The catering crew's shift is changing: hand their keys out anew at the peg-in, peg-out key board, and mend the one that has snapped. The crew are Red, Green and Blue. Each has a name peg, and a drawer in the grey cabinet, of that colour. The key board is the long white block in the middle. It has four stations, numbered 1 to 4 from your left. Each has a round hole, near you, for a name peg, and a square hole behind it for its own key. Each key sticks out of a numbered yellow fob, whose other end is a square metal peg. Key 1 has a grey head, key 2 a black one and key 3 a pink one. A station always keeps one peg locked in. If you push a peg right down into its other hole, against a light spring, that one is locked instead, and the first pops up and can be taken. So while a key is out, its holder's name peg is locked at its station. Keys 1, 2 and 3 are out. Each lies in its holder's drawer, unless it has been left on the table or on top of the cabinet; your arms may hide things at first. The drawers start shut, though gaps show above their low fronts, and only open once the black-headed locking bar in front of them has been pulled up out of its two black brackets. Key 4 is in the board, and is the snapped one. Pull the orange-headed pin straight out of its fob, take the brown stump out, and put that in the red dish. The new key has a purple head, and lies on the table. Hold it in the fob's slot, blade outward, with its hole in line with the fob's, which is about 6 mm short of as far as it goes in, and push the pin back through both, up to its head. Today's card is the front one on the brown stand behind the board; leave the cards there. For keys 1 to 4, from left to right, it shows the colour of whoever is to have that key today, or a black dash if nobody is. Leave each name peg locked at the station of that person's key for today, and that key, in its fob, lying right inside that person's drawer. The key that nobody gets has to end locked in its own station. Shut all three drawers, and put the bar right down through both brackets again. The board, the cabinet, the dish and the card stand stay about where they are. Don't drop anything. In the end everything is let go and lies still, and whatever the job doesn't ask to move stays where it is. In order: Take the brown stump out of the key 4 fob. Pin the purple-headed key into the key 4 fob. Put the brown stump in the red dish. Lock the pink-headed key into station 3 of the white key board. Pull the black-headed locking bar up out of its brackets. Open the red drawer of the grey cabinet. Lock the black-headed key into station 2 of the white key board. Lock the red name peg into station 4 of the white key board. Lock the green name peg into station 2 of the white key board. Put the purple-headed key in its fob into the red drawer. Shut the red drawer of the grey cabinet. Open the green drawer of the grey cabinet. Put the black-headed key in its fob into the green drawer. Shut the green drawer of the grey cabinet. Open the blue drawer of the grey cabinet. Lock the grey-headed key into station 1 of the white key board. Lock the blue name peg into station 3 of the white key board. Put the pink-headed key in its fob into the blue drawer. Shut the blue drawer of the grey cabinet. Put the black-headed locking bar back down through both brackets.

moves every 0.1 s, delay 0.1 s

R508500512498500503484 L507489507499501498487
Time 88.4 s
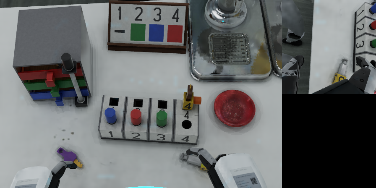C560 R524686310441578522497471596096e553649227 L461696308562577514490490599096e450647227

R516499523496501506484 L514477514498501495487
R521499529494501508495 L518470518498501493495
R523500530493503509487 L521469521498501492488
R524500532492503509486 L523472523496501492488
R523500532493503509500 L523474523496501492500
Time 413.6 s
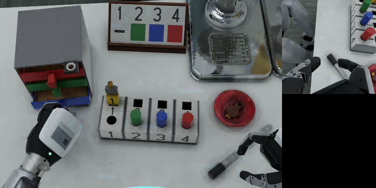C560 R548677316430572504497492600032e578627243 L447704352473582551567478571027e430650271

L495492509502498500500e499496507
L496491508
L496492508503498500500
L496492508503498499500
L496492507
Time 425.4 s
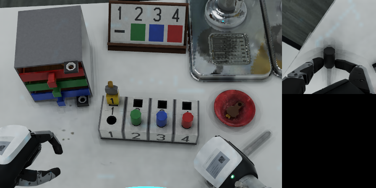C560 R540705316522597510438506578019e575643251 L456676319570571500509491599028e424627243

R493436526500505514490
R489427528498507519490
R486425528498508522490
R485425528498508522490
R485425529497508522490
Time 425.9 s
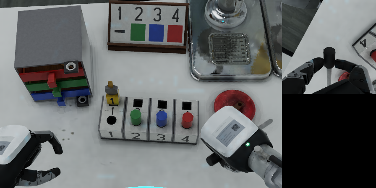C560 R536682322502600501443500582019e580633256 L456676319570571500509491599028e424627243

R484427529496509522490
R484429529495510523490
R481434528495511523490
R480438528493512523490
R477444527492512522490
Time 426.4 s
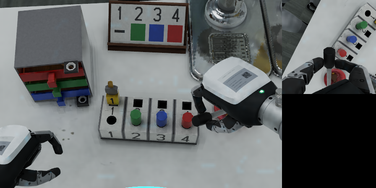C560 R526654331472596493450491586019e581627268 L456676319570571500509491599028e424627243

R475448527492512522490e490501537
R471454527491513522490e486504539
R468457527491513522490
R470463527493513519490
R473470526494512517490
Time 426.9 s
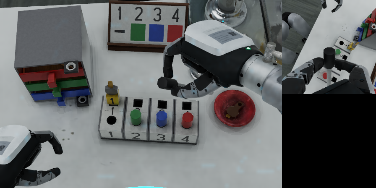C560 R510635339443580484461491592019e576627284 L456676319570571500509491599028e424627243

R477472526496512515490
R476472526497512515490
R475472526497512515490
R473473527497512515490
R486477523500511510490
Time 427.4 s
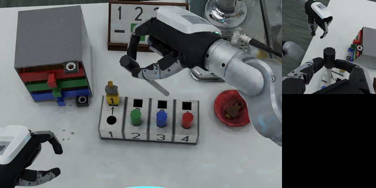C560 R494629344426564480470495595019e566629297 L456676319570571500509491599028e424627243

R486479522500511510490
R480476523500511511490
R471473525499511514490
R485477523501510510490
R486480524500511510490
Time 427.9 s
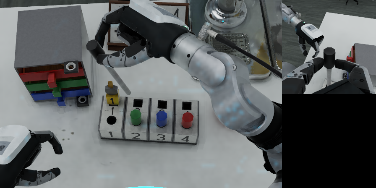C560 R481625349416551480476499597019e555631305 L456676319570571500509491599028e424627243

R479478524501511511490
R472477523500511512490
R484479522501510508490
R491481523501510507490
R491482520502509507490
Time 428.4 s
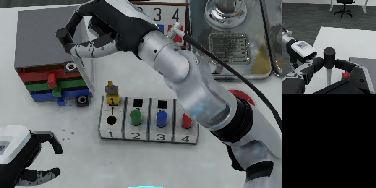C560 R469623353409538483482502598019e543633308 L456676319570571500509491599028e424627243

R489482518502508507490
R492482516503508506490
R495481515503507505490
R496482513503506504490
R497483512503506503490
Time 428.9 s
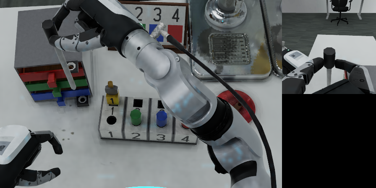C560 R463622356406531486486504599019e536635309 L456676319570571500509491599028e424627243

R497483511504506503490
R497483511504505503490
R497483511504505503490
R500484510504505502490
R502484508505505501490
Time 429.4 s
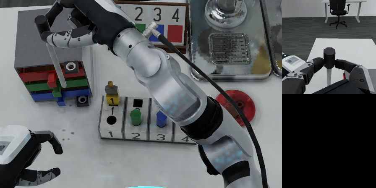C560 R459621358405527487488505599019e533635308 L456676319570571500509491599028e424627243

R504484507505504500490
R503485506505504500490
R503486506504504500490
R503486506504504500490
R503490505503503500490
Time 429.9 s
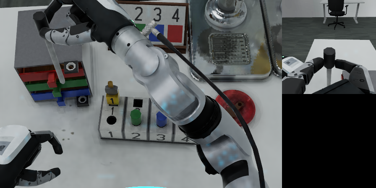C560 R459619359404527489490503599019e532634309 L456676319570571500509491599028e424627243

R502495504
R502498502
R501499501
hold
hold
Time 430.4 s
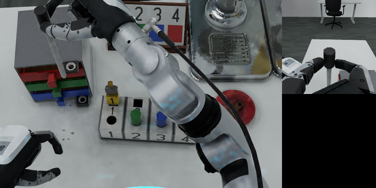C560 R460618360404527492492501600019e532633309 L456676319570571500509491599028e424627243

R499498499
hold
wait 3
R500502507
R501503514499499499490
R501504520
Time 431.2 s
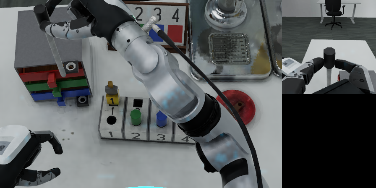C560 R460618361404527492492501600019e531633309 L456676319570571500509491599028e424627243

R502505522
R501506520499500498490
R501506518
R502505512
R502505506
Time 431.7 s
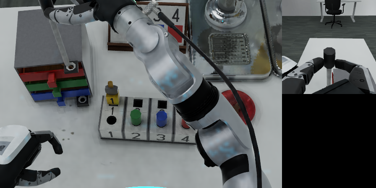C560 R461619369405528491492503600019e531629310 L456676319570571500509491599028e424627243

R500506501
R500508500
R500509500
R500507499
R499505498
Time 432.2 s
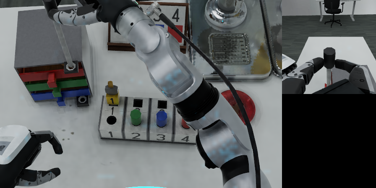C560 R461622370405529492492503600019e531631310 L456676319570571500509491599028e424627243

R499504497
R499505498
R499507498
R499508499
R499508499
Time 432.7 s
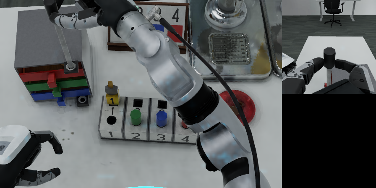C560 R461624370405529492492502600019e532632309 L456676319570571500509491599028e424627243

R498508499
R499506499
R499505499
R499504499
R499504499
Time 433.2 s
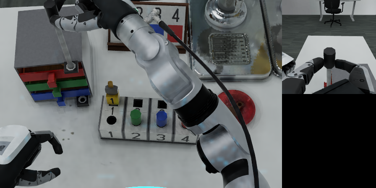C560 R461626370405529492492502600019e532634309 L456676319570571500509491599028e424627243

R499503499
R499503499
R499503499
R499502499
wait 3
R499509499
R499517499
R498529499
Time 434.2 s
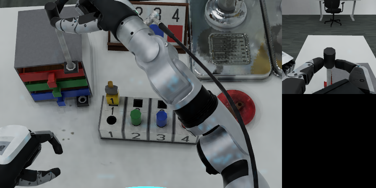C560 R461628370405529492492503600019e532635308 L456676319570571500509491599028e424627243

R497535498
R498523499
R498522499
R497526499
R499522500
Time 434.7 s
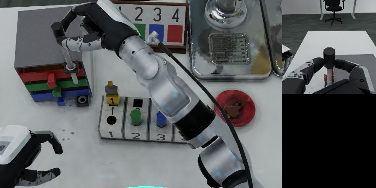C560 R461642369405529491492504600019e533642305 L456676319570571500509491599028e424627243

R498518500
R497515499
R499517500
R499514500
R499506500
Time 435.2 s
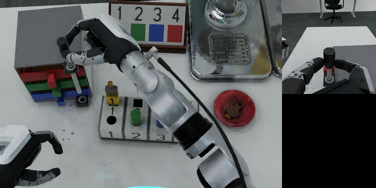C560 R461652369405529491492504600019e533646303 L456676319570571500509491599028e424627243

R499504500502499501490
R499504500
R498506500
R498506499
R498506499
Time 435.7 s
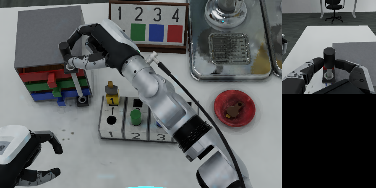C560 R461656369405528491491504600019e533647302 L456676319570571500509491599028e424627243

R498506499
R498503500
hold
R498499499
R498498499
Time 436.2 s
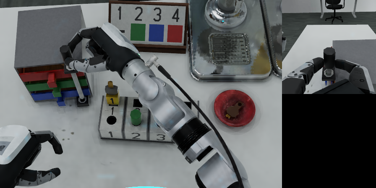C560 R461658369405528490491504600019e532648302 L456676319570571500509491599028e424627243

R498498499
R498498499
R498498499
R499498499
R499498500
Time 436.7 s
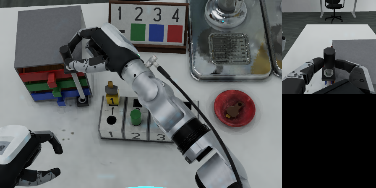C560 R461658369405529491491503600019e532648301 L456676319570571500509491599028e424627243

R499498499
hold
R499498500
hold
R500500500501500502490
R501501499502500504490
R501504499501500504490
R501506500
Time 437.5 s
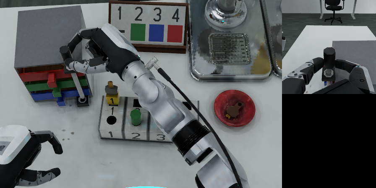C560 R461658369404527491491501600019e532649301 L456676319570571500509491599029e424627243

R500509500
R500512500
R501512500
R502514500
R502516500
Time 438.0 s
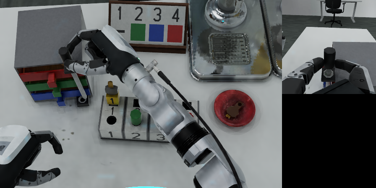C560 R460659369403524491491499600019e531649301 L456676319570571500509491599029e424627243

R502517500
R502514500
R502512500
R502511500498501498490
R502510500498501498490
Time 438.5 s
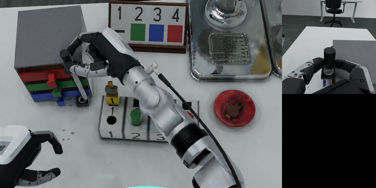C560 R461661369403524491490498600019e531649300 L456676319570571500509491599029e424627243

R502510500498501498490
R502509500498501498490
R501509500
R501509500
R502509500498501498490
R502509500498501498490
R502509500498501498490
R502509500498501498490
R502509500498501498490
R502509500498500498490
R502505500498500498490
R502501500498501498490
R502497500498501498490
